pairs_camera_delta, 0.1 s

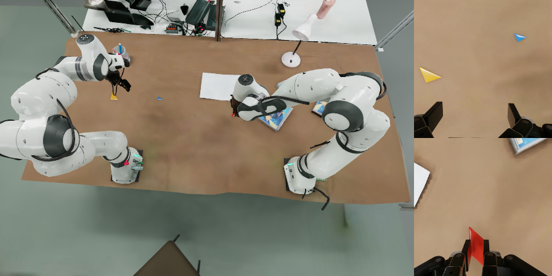R 181 -157 1201, 1 31 95, 45 85 -28, 19. L -488 -289 1086, 0 30 95, 91 40 -13, 88. Camera 1172, 0 -31 -95

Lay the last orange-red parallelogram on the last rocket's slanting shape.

R: position x=+65 y=-9 z=+1 rotation rx=+0.3 ry=+0.5 rz=+3.5 grip=-19 | L: position x=+0 y=+0 z=+0 rotation rx=+0.0 ry=+0.0 rz=-0.1
